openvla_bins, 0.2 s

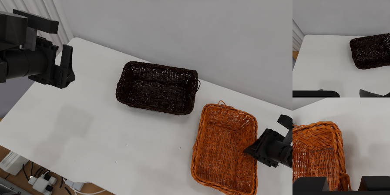R 341 186 749, -19 -8 98, 84 50 20, 13. L -231 -61 596, 27 -23 94, 93 33 -19, 73. Camera 802, 0 -52 -85

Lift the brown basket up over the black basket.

127 115 112 130 130 128 0 128 128 128 128 128 128 250
